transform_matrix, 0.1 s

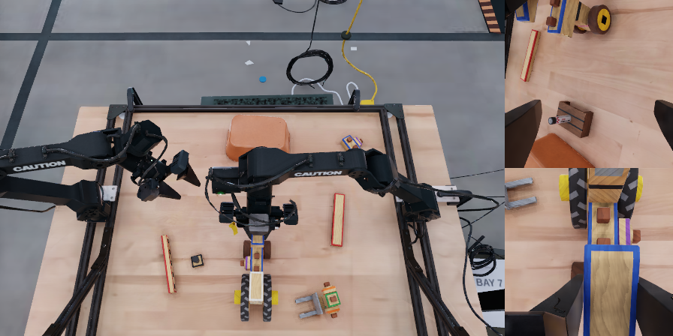R -98 -6 165, -50 3 -86, 2 100 2, 31. L 14 176 184, -24 -69 -68, -19 72 -67, 77. Camera -298 -4 1021, 41 1 -91, 0 -100 -1
right matrix: -0.863 0.023 -0.505 -0.098 0.009 1.000 0.029 -0.006 0.505 0.020 -0.863 0.165; gripper: 0.031
left matrix: -0.951 -0.192 -0.242 0.014 0.031 0.721 -0.693 0.176 0.307 -0.666 -0.679 0.184; gripper: 0.077

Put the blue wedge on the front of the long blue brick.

right matrix: -0.865 0.022 -0.501 -0.098 0.013 1.000 0.021 -0.005 0.501 0.012 -0.865 0.159; gripper: 0.000
left matrix: -0.844 -0.498 -0.200 0.012 -0.264 0.710 -0.653 0.191 0.468 -0.498 -0.730 0.188; gripper: 0.078
